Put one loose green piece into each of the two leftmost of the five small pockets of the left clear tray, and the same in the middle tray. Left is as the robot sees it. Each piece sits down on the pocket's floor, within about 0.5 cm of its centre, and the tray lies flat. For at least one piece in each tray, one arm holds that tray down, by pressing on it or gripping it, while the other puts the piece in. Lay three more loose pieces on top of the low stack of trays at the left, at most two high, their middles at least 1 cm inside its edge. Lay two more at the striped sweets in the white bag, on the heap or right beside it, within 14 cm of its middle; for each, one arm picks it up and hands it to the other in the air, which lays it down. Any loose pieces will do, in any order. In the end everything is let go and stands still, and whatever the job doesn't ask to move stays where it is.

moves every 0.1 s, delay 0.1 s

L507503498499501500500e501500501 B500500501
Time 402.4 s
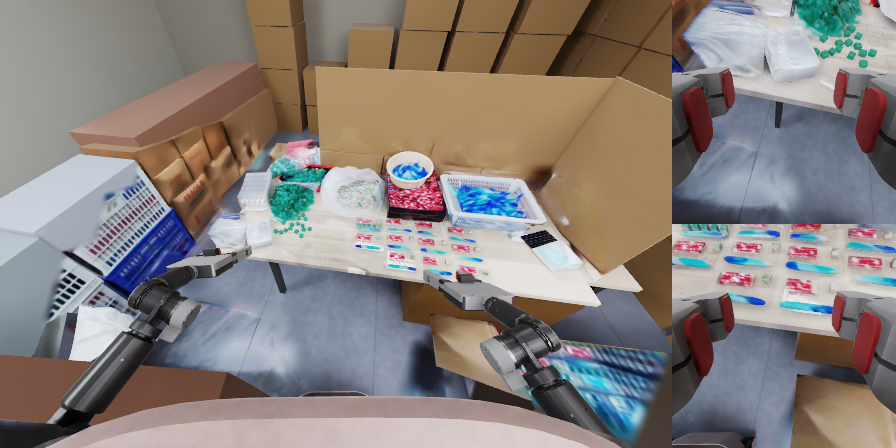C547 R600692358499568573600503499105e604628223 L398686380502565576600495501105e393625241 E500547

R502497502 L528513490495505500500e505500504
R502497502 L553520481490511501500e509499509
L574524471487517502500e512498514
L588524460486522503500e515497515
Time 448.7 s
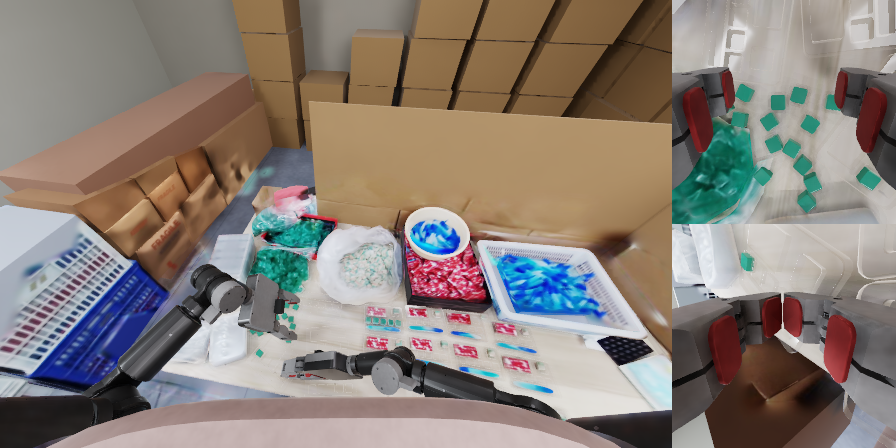C547 R462715288421561506561579494011e581616251 L464708328534593513499515401106e410615257 E500547

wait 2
L501502500500499499460
L502505500500499499460
L502507499500499500460
L502508499500499500460
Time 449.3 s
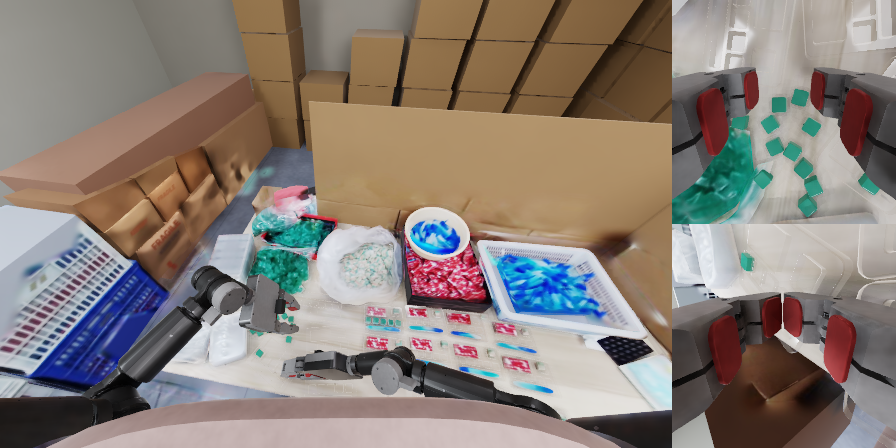C547 R462715288421561506561579494011e581616251 L465709328535593514500515401037e410615256 E500547

L502507499500499500496
L501507499
L501507499
L500507499
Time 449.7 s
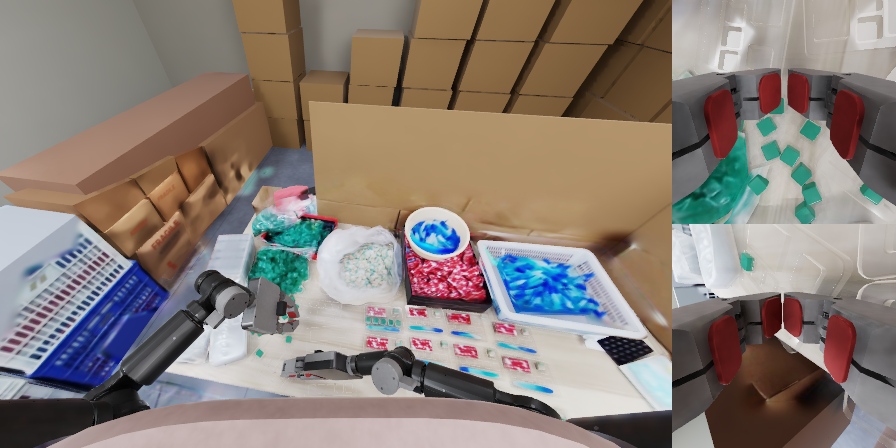C547 R462715288421561506561579494011e581616251 L466712328535593515501515401010e411615256 E500547

L500507499
L500508500
L500506500
L500504500
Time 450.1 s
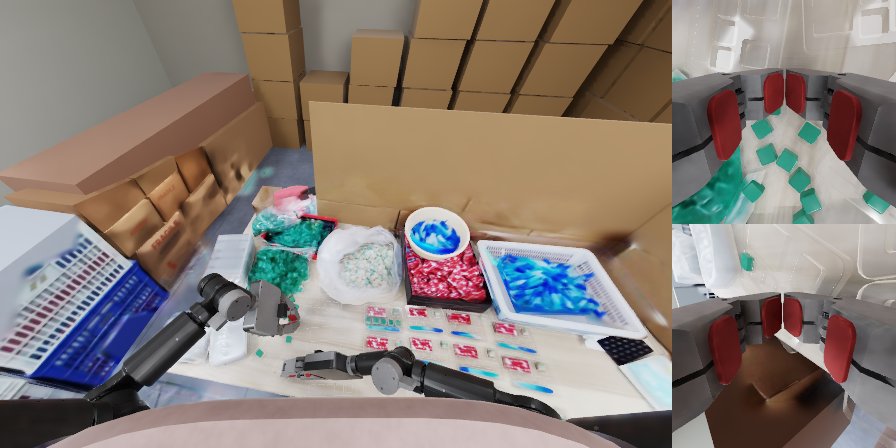C547 R462715288421561506561579494011e581616251 L466715327534593514501515401011e411615256 E500547

L501503500
L500503500
L501502499
L502501497
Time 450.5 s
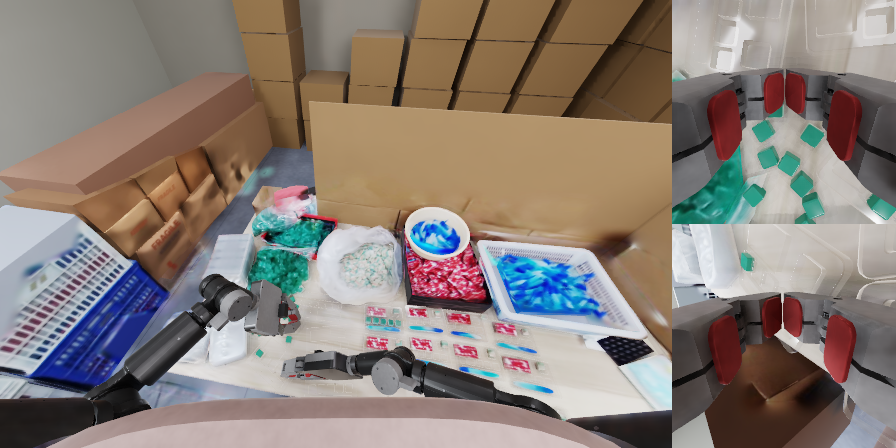C547 R462715288421561506561579494011e581616251 L466716328535592515501516401011e411615256 E500547

L503501494
L504501492
L505501491
L505500491
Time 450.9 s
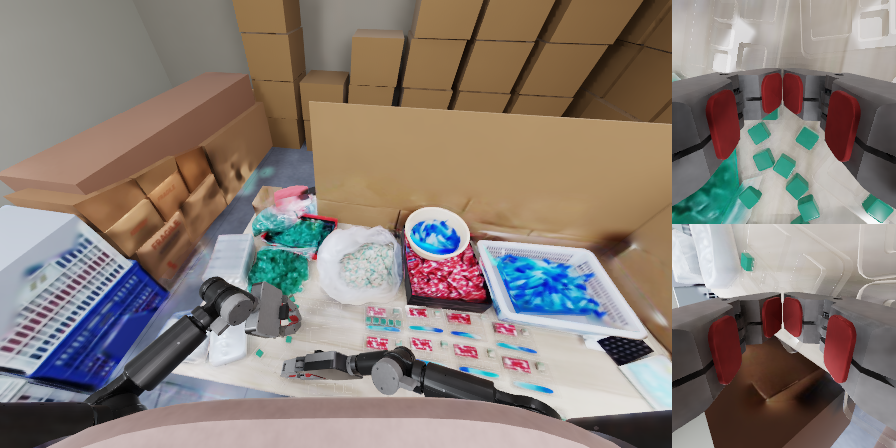C547 R462715288421561506561579494011e581616251 L467716326535592516501516401010e411616254 E500547

L505501491
L505501490
L504500491
L505501491
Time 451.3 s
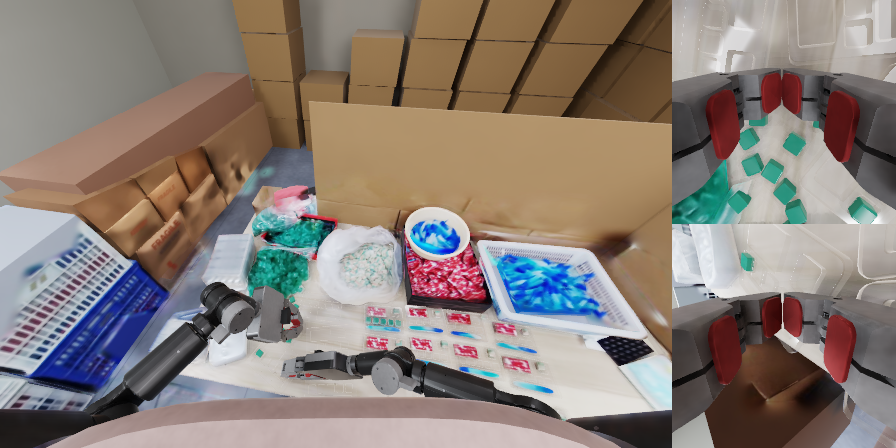C547 R462715288421561506561579494011e581616251 L469716323535593515501516401011e412617251 E500547

L503499495
L501496498e495500502
L500492499e495500503
L499488499
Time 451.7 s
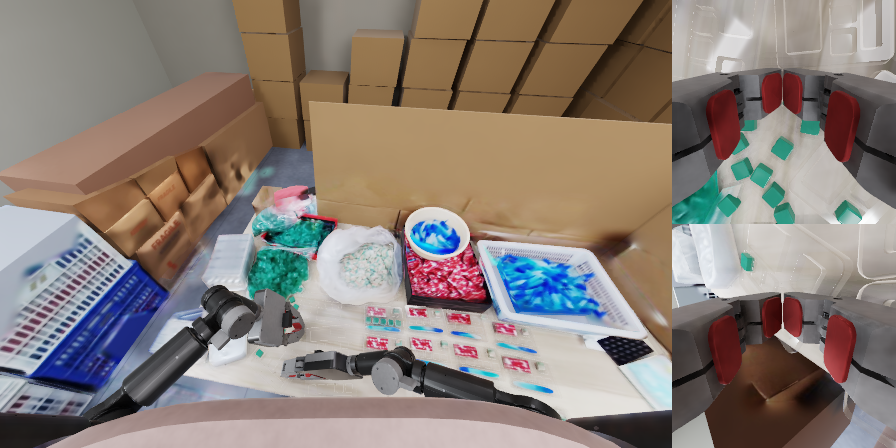C547 R462715288421561506561579494011e581616251 L470715320535593514501515401011e412617250 E500547

L500490499498501501540
L500494499497501501540
L499493499496501501540
L498491498495502502540
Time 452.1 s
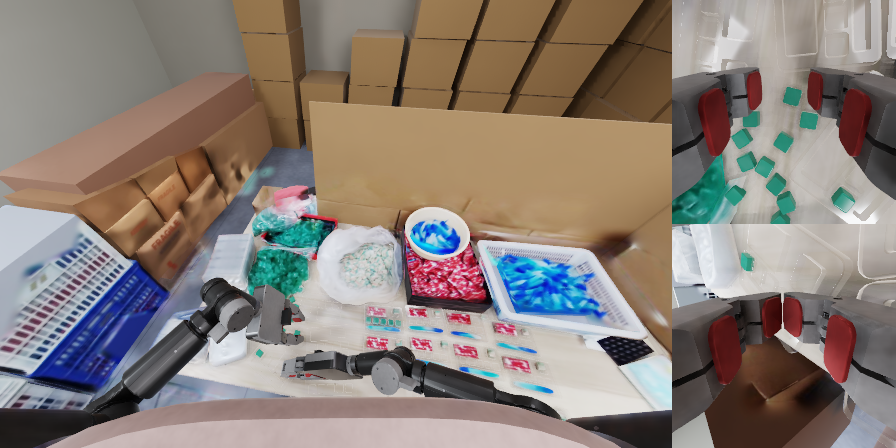C547 R462715288421561506561579494011e581616251 L470712319534594511500512401061e412616253 E500547

L499489499494502503538
L499489498494502503521
L500491500496502502506
L500494500497501501500e497492515
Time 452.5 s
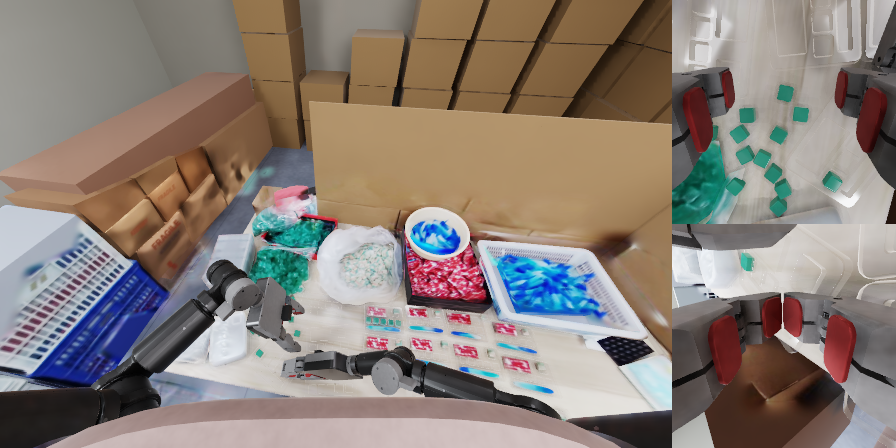C547 R462715288421561506561579494011e581616251 L469708318530595502496503400106e414612261 E500547

L500497500e496496509
L498499501
hold
hold
